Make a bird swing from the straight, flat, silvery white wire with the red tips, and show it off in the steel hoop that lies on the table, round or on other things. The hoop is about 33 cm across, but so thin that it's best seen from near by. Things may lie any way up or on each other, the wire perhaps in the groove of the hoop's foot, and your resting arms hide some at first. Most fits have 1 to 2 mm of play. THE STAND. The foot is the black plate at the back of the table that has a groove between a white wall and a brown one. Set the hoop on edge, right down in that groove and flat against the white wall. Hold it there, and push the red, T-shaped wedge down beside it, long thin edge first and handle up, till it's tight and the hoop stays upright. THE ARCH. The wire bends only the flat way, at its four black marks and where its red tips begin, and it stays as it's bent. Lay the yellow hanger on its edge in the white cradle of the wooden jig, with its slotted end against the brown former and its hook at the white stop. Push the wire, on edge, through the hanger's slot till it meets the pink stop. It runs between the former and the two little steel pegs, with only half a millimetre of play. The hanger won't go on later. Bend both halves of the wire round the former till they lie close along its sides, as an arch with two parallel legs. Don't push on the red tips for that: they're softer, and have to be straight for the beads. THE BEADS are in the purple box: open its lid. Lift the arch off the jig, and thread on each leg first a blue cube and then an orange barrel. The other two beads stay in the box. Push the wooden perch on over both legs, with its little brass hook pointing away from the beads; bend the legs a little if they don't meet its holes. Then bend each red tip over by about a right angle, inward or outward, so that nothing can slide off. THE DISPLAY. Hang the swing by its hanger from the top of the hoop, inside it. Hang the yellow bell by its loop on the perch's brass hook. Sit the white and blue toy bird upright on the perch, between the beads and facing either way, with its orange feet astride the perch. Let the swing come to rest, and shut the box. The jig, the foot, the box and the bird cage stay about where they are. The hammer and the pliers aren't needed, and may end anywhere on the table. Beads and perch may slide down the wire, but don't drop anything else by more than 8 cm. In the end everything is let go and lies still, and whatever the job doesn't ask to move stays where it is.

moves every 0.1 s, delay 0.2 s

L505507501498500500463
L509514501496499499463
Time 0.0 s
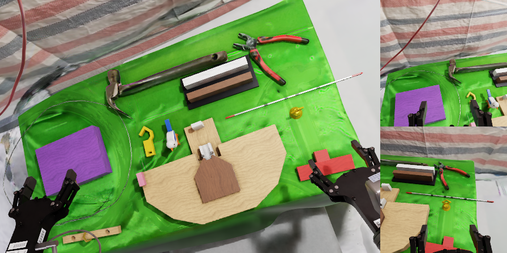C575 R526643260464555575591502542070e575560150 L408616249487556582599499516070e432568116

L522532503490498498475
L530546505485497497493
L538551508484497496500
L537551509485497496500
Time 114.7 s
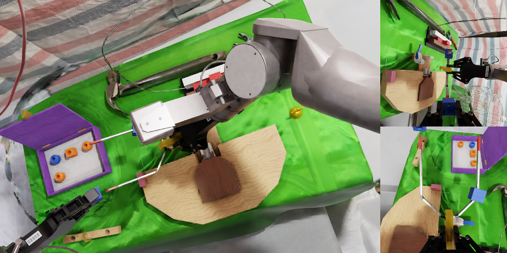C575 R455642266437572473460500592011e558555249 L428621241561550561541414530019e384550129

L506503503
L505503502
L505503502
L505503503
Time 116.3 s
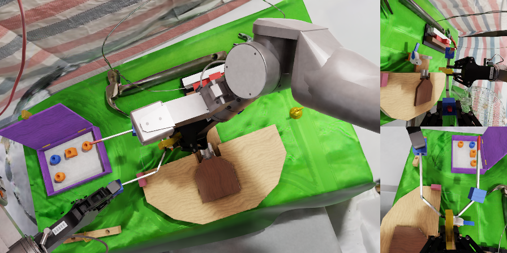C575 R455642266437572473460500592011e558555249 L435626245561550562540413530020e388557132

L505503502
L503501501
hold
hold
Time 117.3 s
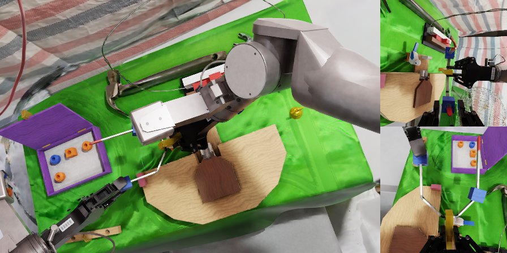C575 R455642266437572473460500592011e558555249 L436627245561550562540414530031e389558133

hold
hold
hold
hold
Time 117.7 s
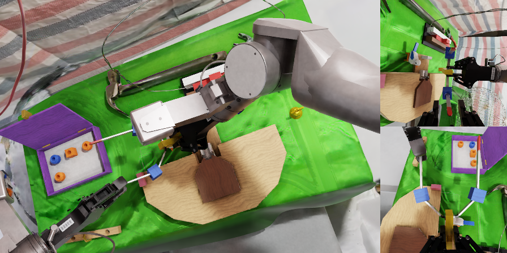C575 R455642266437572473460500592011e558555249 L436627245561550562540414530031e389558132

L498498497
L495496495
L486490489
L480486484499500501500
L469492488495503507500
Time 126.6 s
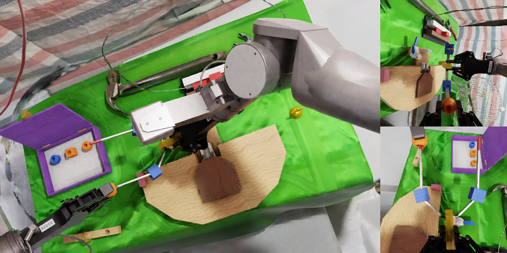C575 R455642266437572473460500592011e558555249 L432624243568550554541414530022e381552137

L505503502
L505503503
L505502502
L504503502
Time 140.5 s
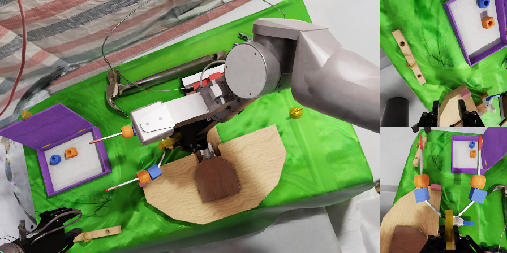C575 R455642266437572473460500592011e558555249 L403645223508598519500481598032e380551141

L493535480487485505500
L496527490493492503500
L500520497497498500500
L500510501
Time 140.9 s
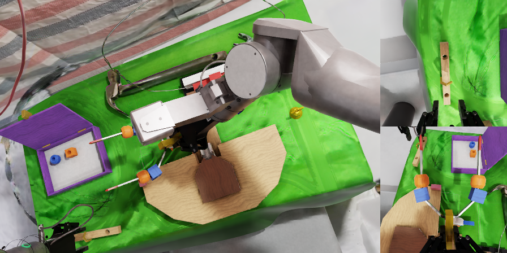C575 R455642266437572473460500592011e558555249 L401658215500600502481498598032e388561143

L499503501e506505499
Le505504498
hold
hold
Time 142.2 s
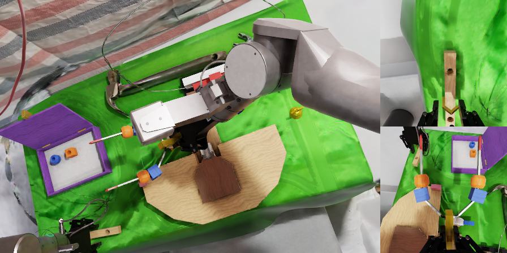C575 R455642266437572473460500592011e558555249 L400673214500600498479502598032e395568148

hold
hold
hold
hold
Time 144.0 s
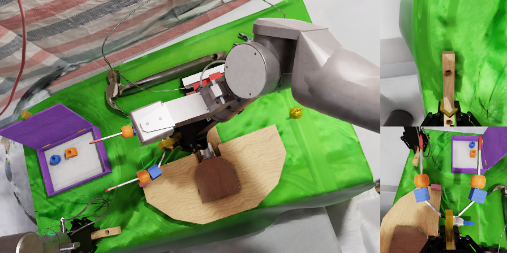C575 R455642266437572473460500592011e558555249 L401671215500600498479502598016e395568147

L506464512511512495490
L510467516516518492490
L510470516517520491490e491484476
L509471516517520491490e495487478
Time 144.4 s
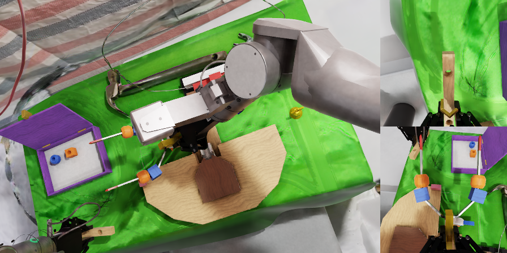C575 R455642266437572473460500592011e558555249 L403660219506599508491492599016e391564142

L509471516517520491490
L509471516516520491490
L509472516516520491490e496491491
L508472517517519491490e500497494
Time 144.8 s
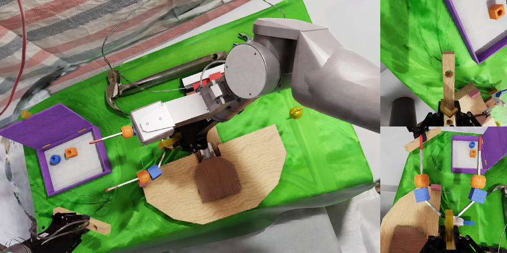C575 R455642266437572473460500592011e558555249 L407648226525593528517467593016e387557134

L508472517517518491490
L508472516517519491490
L507472517517520492490
L506472518516519492490
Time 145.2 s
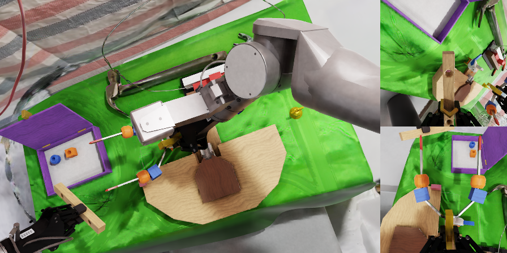C575 R455642266437572473460500592011e558555249 L413635233549577540538439570016e386555134

L507471520517519491490
L508471521517519490490
L509475519515516491490e489497527
L509479518513514493490e483488528
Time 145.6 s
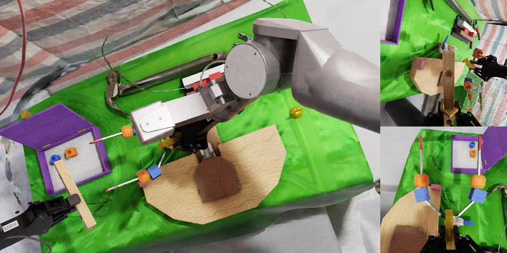C575 R455642266437572473460500592011e558555249 L416625239567563540546423544016e384556139

L510492511507510497490
L514499511504505498490
L517505509502502498490
L517508508e496497511
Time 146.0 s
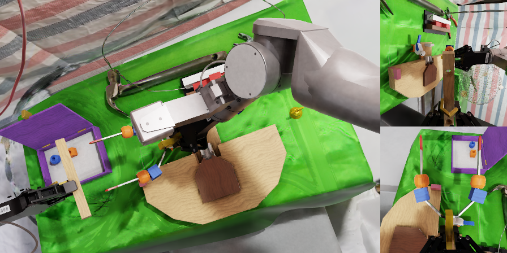C575 R455642266437572473460500592011e558555249 L420619245578551536545414523016e381555148

L510506505e494493508
L502504499
hold
hold
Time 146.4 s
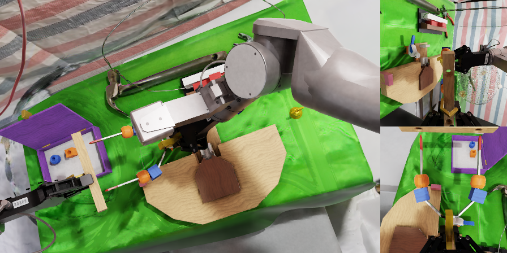C575 R455642266437572473460500592011e558555249 L424621247579549536544413522016e380555151

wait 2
L501501503499501501490
L502501504
L505501505
L507503503e493492508
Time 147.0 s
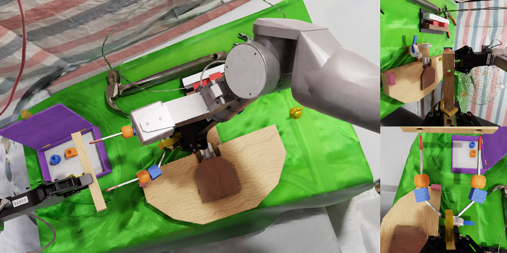C575 R455642266437572473460500592011e558555249 L424622248579550535545414522016e380554152

L506503501e490488508
L504505500
R498499499 L506504501
L505502502
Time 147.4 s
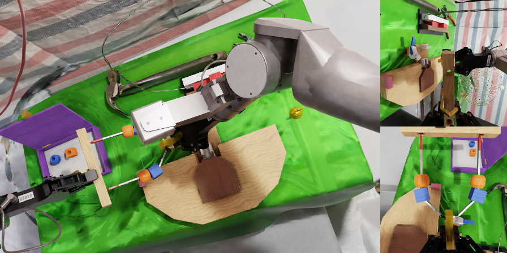C575 R455642267437573473460500592011e558555249 L426623249579550535545414523016e378553154

L505503502e496494506
L506503503e495493508
L504504500
L504503501
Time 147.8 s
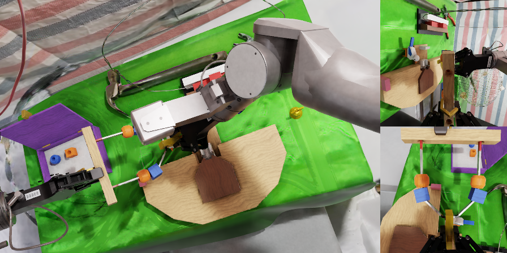C575 R455642266437572473460500592011e558555249 L428624250579550535545413522016e378552156

L505503502
L506503503
L506503503e497496507
L506503503e497495508
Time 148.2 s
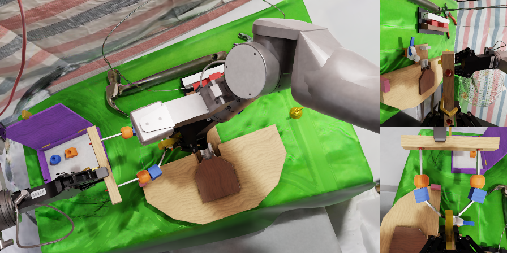C575 R455642266437572473460500592011e558555249 L430625250579550535545414523016e377552157

L504503501
L505503502
L506504502
L506503502
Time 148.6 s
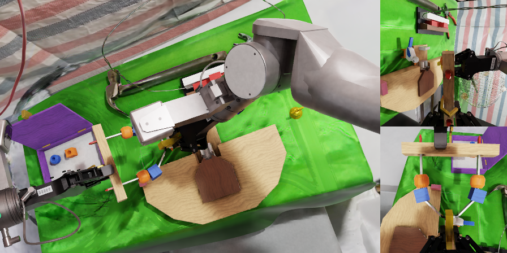C575 R455642266437572473460500592011e558555249 L432626251579550535545414523016e377551159

L505503502
L506503502e499498506
L505503502e498496506
L505503501
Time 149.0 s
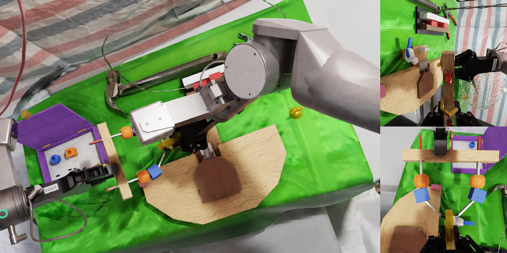C575 R455642266437572473460500592011e558555249 L434627252579550535545414523016e378552160

L505503503
L506503502
L503501501
hold
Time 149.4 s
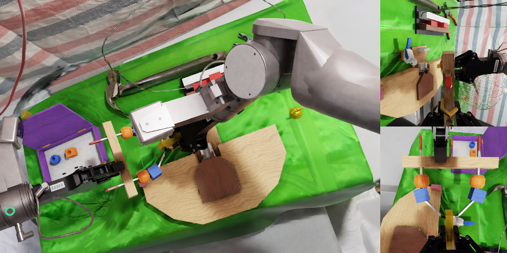C575 R455642266437572473460500592011e558555249 L436628253579550535545414522016e377552162

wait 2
L501500500500500500514
L501500500500500500511
L501500500500500500509
hold
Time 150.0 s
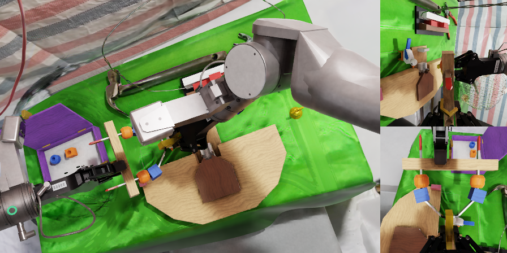C575 R455642266437572473460500592011e558555249 L436629253579550535545414523020e378552162

hold
hold
hold
hold
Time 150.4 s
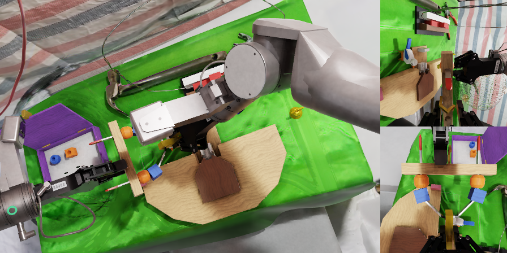C575 R455642266437572473460500592011e558555249 L436628253579551535545414522025e377551161

hold
L497498499
L493496497
L484489493
L478485491501500500500
R505496501499500501490 L484483491506501501500
R510492501 L494483490511501501500
R525483504498500504490 L510478489521501501500
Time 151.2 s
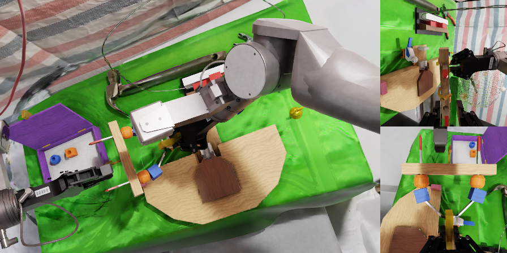C575 R455642266436572472460500592011e560554249 L429623250579550536546413519025e375547157

R535474505498499506490 L520476487528501501500
R542472508498500506490 L529473483531503500500
R540471506497500506490 L530473483532503500500
R539470504496500508490 L530472484534502500500
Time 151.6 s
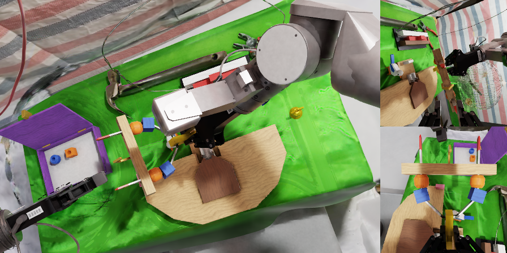C575 R464634267432567470459500591011e568551248 L434615248578537550548413490025e372543149

R539471503496500509490 L530473483533502501500
R539471499495499511490 L530474483532502501500
R538469496494499513490 L531473484533502500500
R532473492494499514490e522499483 L530474485534502500500
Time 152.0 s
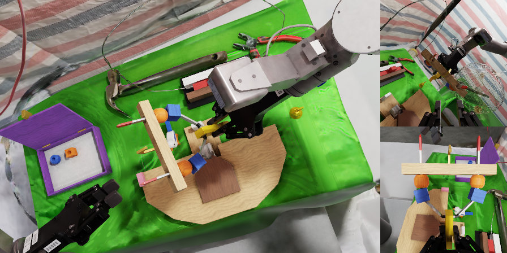C575 R478621269425555465458500591011e582546245 L446603244579512561551431448025e374543143

R526477488493499515490e515503484 L529475485533502500500
R513487486493500513490 L528475487533502500500
R505496488495500510490 L528474487534502500500e524530499
R490503482495499510490 L526477492529501501500e524528500
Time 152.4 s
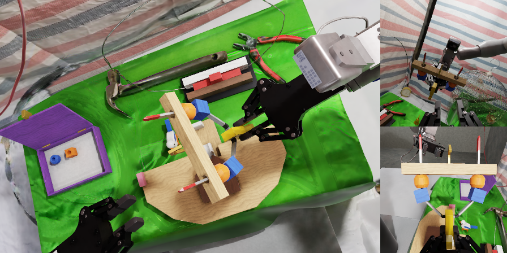C575 R489608265415532458456500590011e588546240 L460589238581481555549471418025e380552142

R478508477494499511490 L524479497523500500500
R479509478495499509490 L518486502512500500500
R486509485496499506490 L515492506504500500500
R494506493e493503503 L507496505
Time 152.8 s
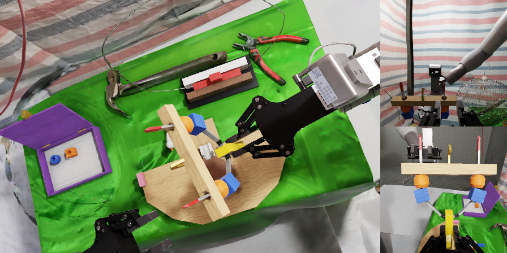C575 R484609258412518456455499589011e586551238 L469581235582466546548499412025e387561143

R498503497e498498504 L503498502
hold
R502501501
R502501501
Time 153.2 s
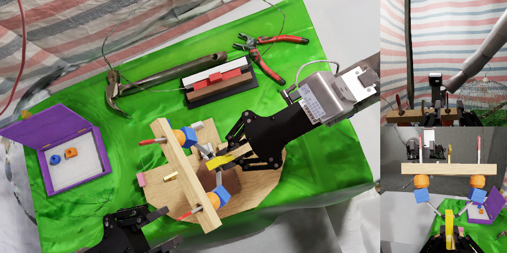C575 R481610255412513455454500589011e583553239 L472580237582465545548501412025e389562144

R502501501
R502501501
R502501501
R502501501
R502501500
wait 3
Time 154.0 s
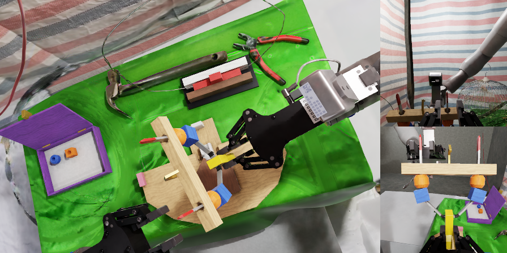C575 R481610255412514455454500589011e583553239 L472580237582465545548501412025e389562144

hold
L505498503500500500487
L510497507500500500487
L513494508500500499492
L514492508
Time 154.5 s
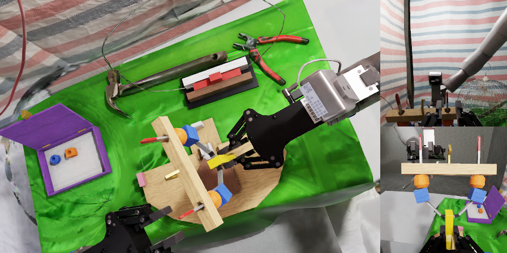C575 R481610255412514455454500589011e583553239 L473580238582466545548501412014e390563144

L512493505
L509495503
L505498501
L502498500
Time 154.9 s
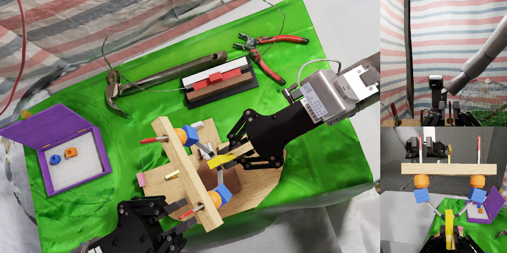C575 R481610255412514455454500589011e583553239 L477578241582465545548501412013e391565146

hold
hold
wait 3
L500500500500500500486
L500500500500500500486
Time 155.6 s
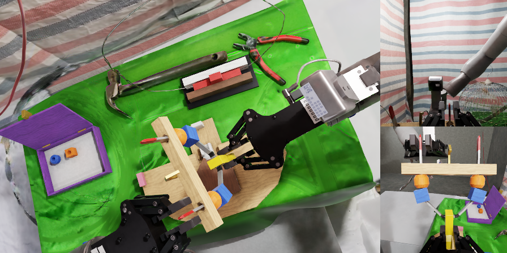C575 R481610255412514455454500589011e583553239 L478578241582465545548501412013e392565146

L500500500500500500494
hold
hold
hold
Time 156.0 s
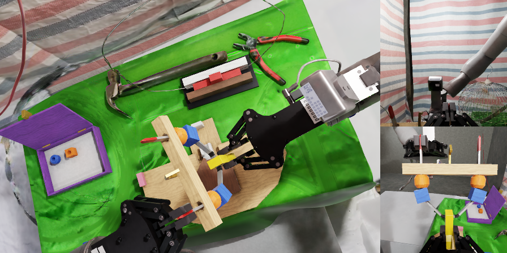C575 R481610255412514455454500589011e583553239 L478578241582465545548501412002e392565146

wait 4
L499500501491504496498
L499500502481508491498
L499501502478510489498
L499502502479511489498
L499502502479511490498
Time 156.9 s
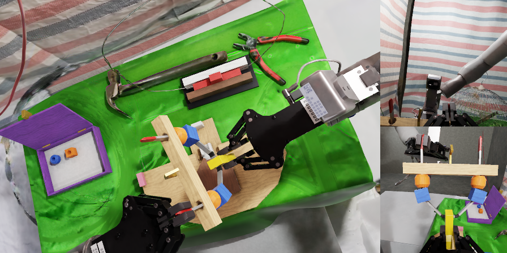C575 R481610255412514455454500589011e583553239 L478577242582465545539476411002e390564148

L499502503479511490498
L500502503478510489498
L500502503478510489498
L500503502479510489498
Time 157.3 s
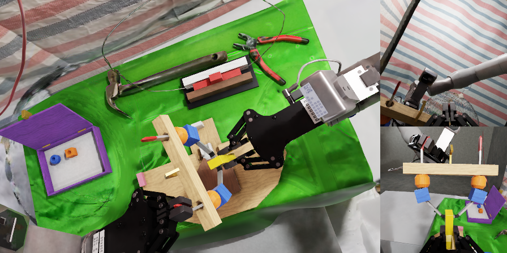C575 R482611255412514455454500589011e583553239 L477578243583464543521448417002e388563150

L499503502479510489498
L500503502478511489498
L500504502478511489498
L500504502479510489498e505504502
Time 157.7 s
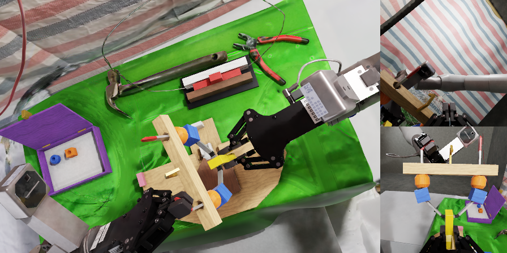C575 R482611255412514455454500589011e583553239 L477579243583463542498423437002e388563152

L501504502479510490498e505505501
L500504503478509489498
L500504503478510489498
L501503502487506494498
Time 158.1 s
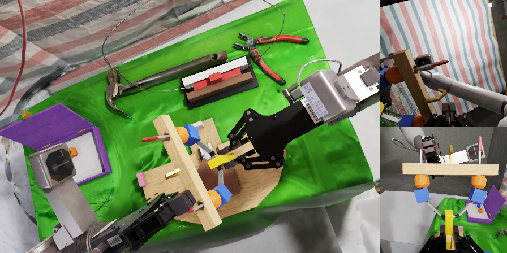C575 R482611255412514455454500589011e583553239 L477580244583462541476409465002e389564153

L500502501497501499498
hold
hold
hold
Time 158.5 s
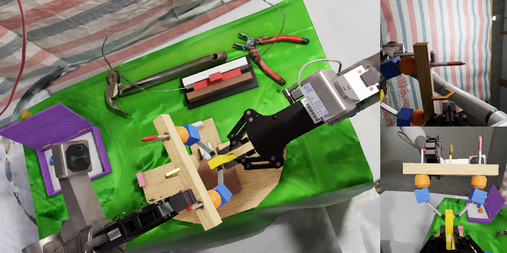C575 R482611255412514455454500589011e583553239 L477580244583462541467408481002e389564154

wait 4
L500501501500500500514
L500501501500500500510
L500501500500500500507
hold
hold
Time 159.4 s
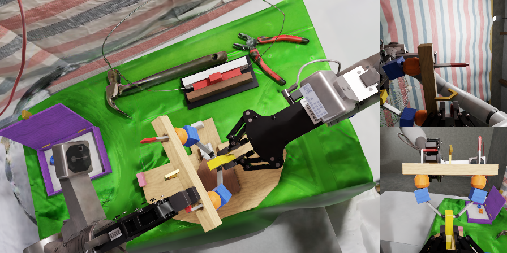C575 R481610255412514455454500589011e583553239 L477581244583462541467407481012e389564154

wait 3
L499499499
L497500499
L490504496
L484508493
L481510492500500501500
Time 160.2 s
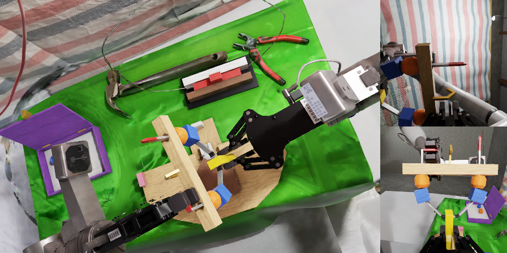C575 R481610255412514455454500589011e583553239 L476581244582461541466408480012e388564154

L482510492501499502500
L486506498506496505500
L489502503511494508500
L490497508518491513500
